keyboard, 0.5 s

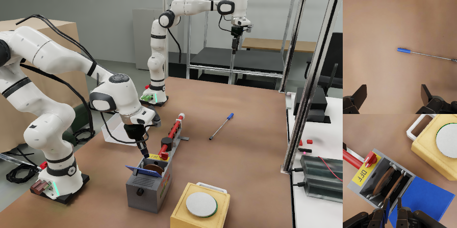R -110 642 842, 24 96 11, 32 3 -95, 19. L 427 406 1647, 2 100 0, -37 1 -93, 90. Camera 890, 0 47 88, 100 0 0

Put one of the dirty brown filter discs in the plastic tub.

R> d17 f29 w35 k1 e19 j8
